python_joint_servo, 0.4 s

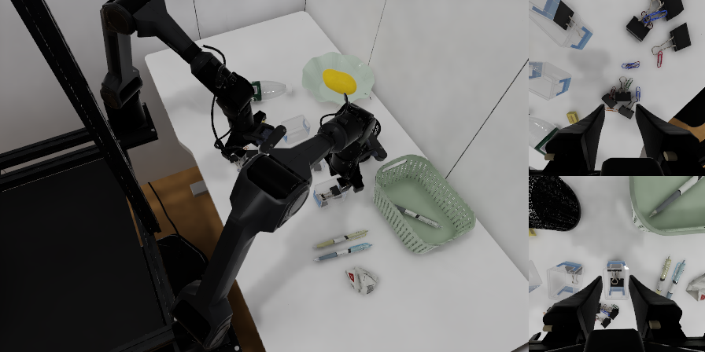R joints 25 125 -100 -1 67 27, 405 -116 77, 4 2 -100, -3 -100 -2, 42. L joints -51 105 -66 12 54 3, 240 60 68, 12 6 -99, -88 -47 -13, 47. Camera 38 -514 883, 21 50 -84, 92 -40 -1
right.servo_j([0.433, 2.185, -1.753, -0.025, 1.171, 0.479])
right.gripper.move(0.042)
left.servo_j([-0.894, 1.835, -1.156, 0.215, 0.936, 0.056])
left.gripper.move(0.047)

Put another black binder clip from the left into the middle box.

right.servo_j([0.477, 2.035, -1.495, -0.039, 1.078, 0.337])
right.gripper.move(0.041)
left.servo_j([-0.897, 1.908, -1.119, 0.237, 0.841, 0.029])
